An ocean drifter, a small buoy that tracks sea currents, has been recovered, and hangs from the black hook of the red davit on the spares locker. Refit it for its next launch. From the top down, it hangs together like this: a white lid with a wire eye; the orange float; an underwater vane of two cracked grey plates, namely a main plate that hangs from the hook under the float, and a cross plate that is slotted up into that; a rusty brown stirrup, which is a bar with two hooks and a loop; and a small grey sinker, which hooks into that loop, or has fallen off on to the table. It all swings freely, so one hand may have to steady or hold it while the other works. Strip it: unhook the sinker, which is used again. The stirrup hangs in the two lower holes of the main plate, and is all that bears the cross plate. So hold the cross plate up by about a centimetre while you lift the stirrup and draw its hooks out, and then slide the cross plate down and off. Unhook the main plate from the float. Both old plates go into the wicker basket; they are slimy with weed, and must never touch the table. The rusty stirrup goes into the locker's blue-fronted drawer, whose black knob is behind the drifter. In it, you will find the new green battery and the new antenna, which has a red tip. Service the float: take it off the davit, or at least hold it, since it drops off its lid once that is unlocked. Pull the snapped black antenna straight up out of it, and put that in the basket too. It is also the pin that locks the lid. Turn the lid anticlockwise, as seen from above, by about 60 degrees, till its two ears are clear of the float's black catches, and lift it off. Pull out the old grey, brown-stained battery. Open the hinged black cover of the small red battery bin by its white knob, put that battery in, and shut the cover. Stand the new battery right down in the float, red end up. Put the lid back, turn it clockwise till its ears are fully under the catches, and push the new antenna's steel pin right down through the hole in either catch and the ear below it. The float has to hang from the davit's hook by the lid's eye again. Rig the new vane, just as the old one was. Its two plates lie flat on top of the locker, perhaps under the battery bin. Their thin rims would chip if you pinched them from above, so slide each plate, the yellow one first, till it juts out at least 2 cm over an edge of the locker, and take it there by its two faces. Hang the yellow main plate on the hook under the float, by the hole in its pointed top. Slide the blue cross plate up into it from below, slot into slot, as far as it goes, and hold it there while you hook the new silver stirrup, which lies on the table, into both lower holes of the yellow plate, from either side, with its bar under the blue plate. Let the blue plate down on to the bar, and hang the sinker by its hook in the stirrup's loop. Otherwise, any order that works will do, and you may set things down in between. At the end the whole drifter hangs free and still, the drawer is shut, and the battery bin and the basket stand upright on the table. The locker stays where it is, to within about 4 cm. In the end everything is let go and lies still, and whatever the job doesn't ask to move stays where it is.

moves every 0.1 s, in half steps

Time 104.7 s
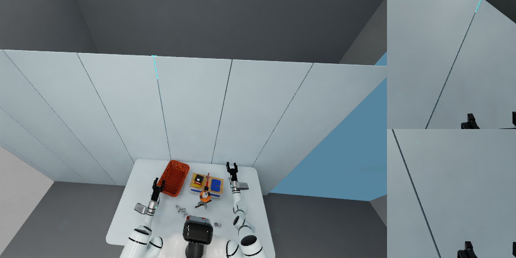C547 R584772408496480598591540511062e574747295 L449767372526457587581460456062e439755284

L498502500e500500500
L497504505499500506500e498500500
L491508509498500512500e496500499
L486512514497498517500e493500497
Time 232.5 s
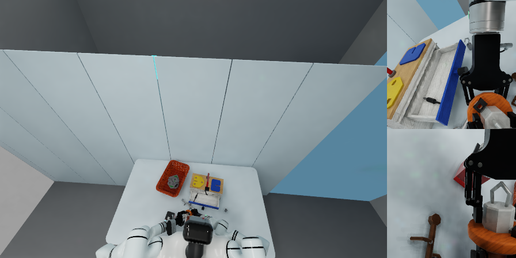C547 R503827329445574539491448585030e591751266 L497819324572555543509553416047e406739258

hold
L480484487
L460468476
L449464470
L446466468
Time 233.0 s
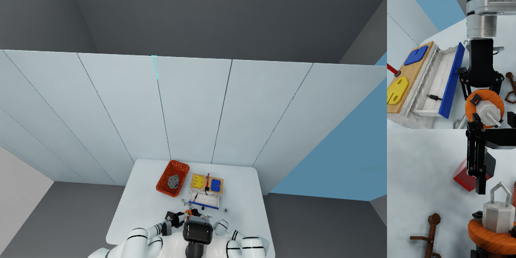C547 R503827329445574540491448585030e591751266 L490812320572555543509554416047e402733255

L479450507
L510434549
L526444563498492498474
L522472549491484497474
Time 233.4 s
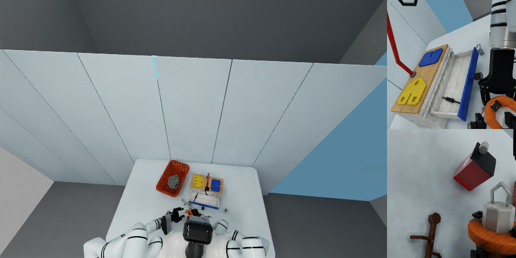C547 R503828329445574540491448585030e591751266 L491802327570556545515550415031e396727263

L522494535487476494483
L523502531485470494500
L528508524483468493500
L530506526484468490500e533546505
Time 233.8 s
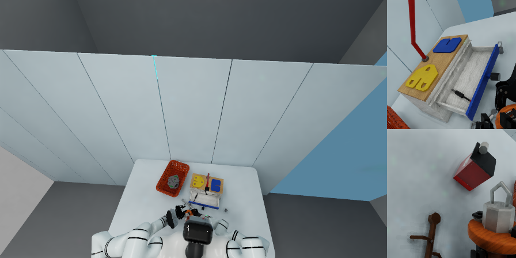C547 R503827329445574540491448585030e591751266 L495804333562559553535540415022e399732269

L528508526484468490500e540550498
L532508523482466489500
L530508524482466491500
L532506523482468489500
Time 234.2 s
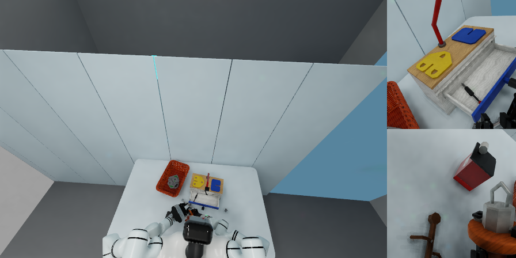C547 R503827329445574540491448585030e591751266 L499806338551562559557527422022e408741269

L532506523482472487500
L530508524482474487500
L530510524478476487500
L530510524476476488500
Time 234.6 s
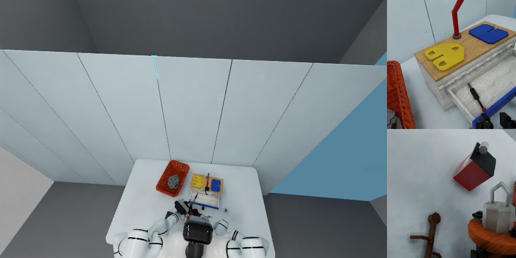C547 R503827329445574540491448585030e591751266 L504808343545567559573510432022e417748272

L523504515487486492500
L522502509487488494500
L516506512485484496500
L518502513485484496500
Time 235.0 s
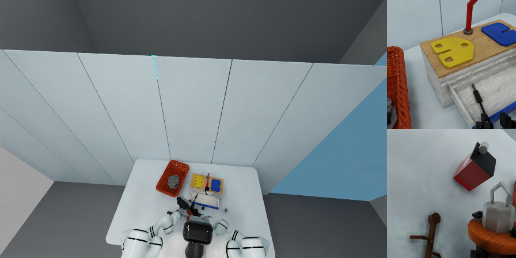C547 R503827329445574540491448585030e591751266 L507810346541571557580501440022e424751276

L515502506491490497500
L513502506494492499500
L509504507494488501500e522504527
L513500508494486499500e523504533
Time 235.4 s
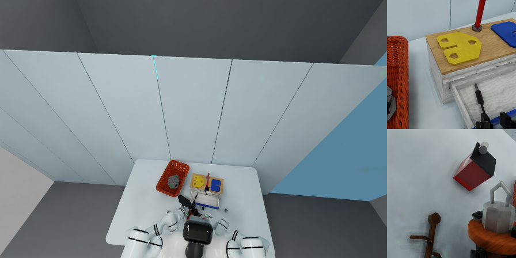C547 R503827329445574540491448585030e591751266 L508811347536574556585497448022e429753279

L514500510496490501500
L514502510494488499500
L509500505496494499500
L508498501e502498516
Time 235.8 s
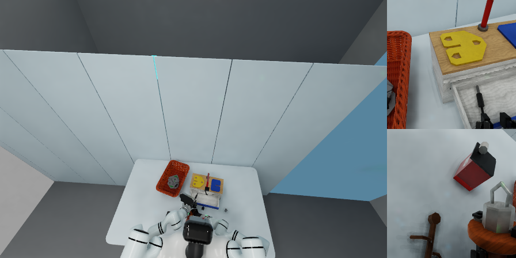C547 R503827329445574540491448585030e591751266 L510811348533576556588495453022e434754281

Le498496514
hold
hold
hold
L509512519499500506500
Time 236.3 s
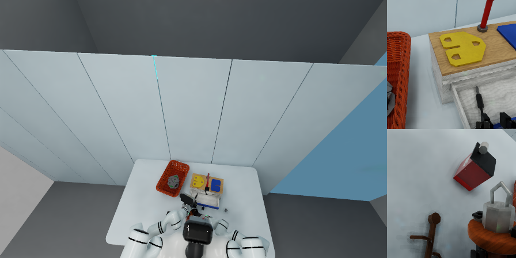C547 R503827329445574540491448585030e591751266 L510811348534576556588495453022e433754283

L516520536497500509500
L524514539497500507500e531486566
L521508529497502505500e518480564
L514508524
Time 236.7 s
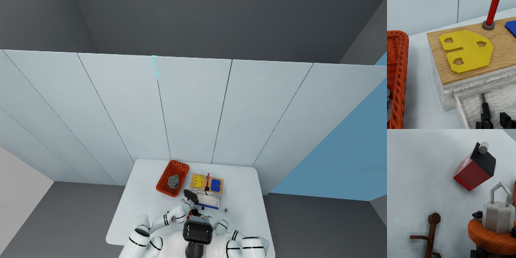C547 R503827329445574540491448585030e591751266 L513815355529579554588499453022e439751294

L509512519
L508512515500500502500e507486533
L510508511e504482540
L508504511
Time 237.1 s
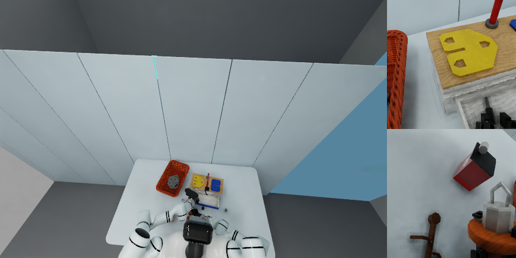C547 R503827329445574540491448585030e591751266 L514818358528580554588500453022e440749299

L506508509
L505510507
L507508505e502486524
L507506503e500484528
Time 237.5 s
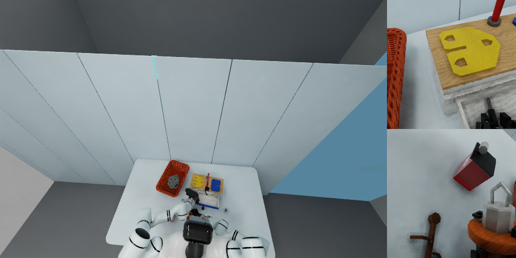C547 R503827329445574540491448585030e591751266 L515820359528580554588500453022e440748301

L503500506500502500478
L500500502500500500478
L502500502500500500489
L502500502500500500490
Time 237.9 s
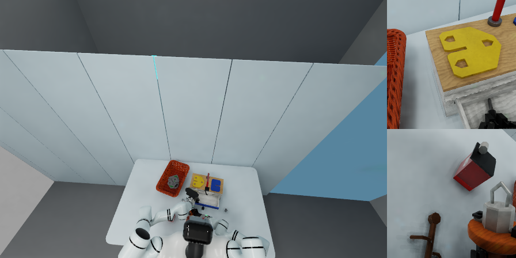C547 R503827329445574540491448585030e591751266 L515820359528580553588501453010e440747303

L502498500500500500490
L502498500500500500491
hold
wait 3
L494480491
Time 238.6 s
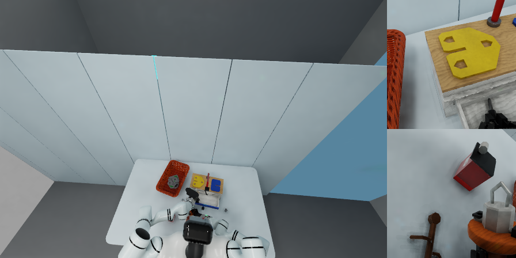C547 R503827329445574540491448585030e591751266 L515820359528580553588501453010e441747303

L489460481
L473452458
L456454438
L450466437493502497491e438486494
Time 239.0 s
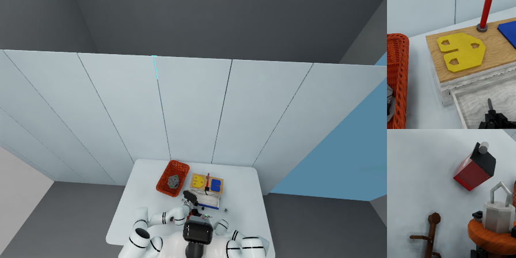C547 R503827329445574540491448585030e591751266 L511809349530580552588499452010e434746301

L445474448489506496491e427474499
L440478453488508498491
L461490470491504497491
L461490470493504495491
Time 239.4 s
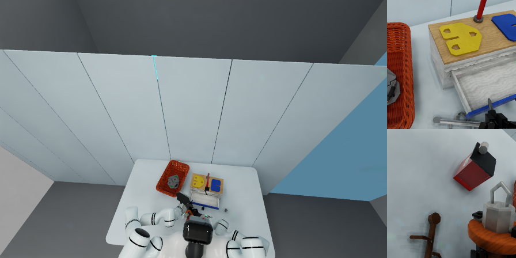C547 R503827329445574540491448585030e591751266 L503805340535582545585492448010e421741300

L457482456493508491491
L450484455495506493491
L460492466486508504491
L473498472478512514491
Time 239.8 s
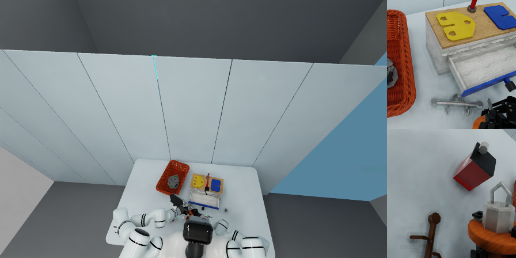C547 R503827329445574540491448585030e591751266 L496802332539585535582486444010e412735299

L485498484490512524491
L490504485499510531491
L501504480500516526491
L501506482499518520491
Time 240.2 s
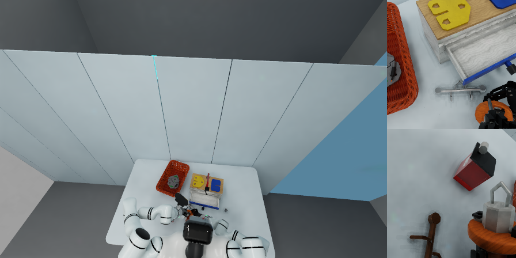C547 R503827329445574540491448585030e591751266 L494803328525592530578499437010e421732311

L495508483489522520491
L497508482481524519491
L496504486478524518491
L496506485477524518491
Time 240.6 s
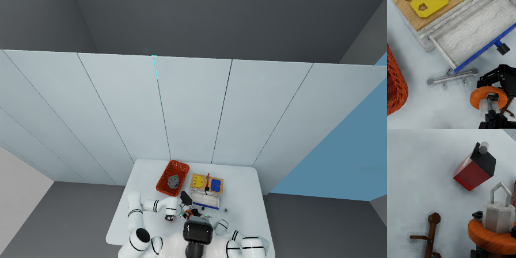C547 R503827329445574540491448585030e591751266 L493805324516598513565499424010e427727319

L496506485477522518491
L498506486478520516491
L498504490487514510491
L502504498495504505491
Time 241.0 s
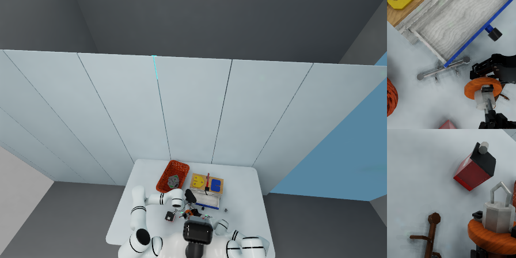C547 R503827329445574540491448585030e591751266 L492806322508600500556495417010e433723323

L504508501
L507512503498502500491
L508512501
L506510501498502502491
